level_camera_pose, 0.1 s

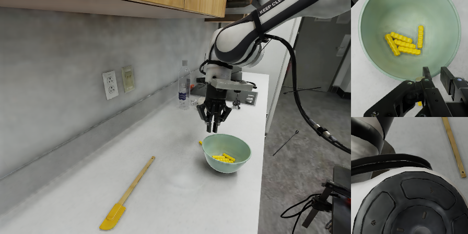R 139 336 544, -8 93 -35, -95 -17 -25, 21. Camera 456, 0 47 88, 100 -1 0
R535584386492593465405483475021

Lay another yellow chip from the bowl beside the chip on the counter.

R541583374484595475404478480020
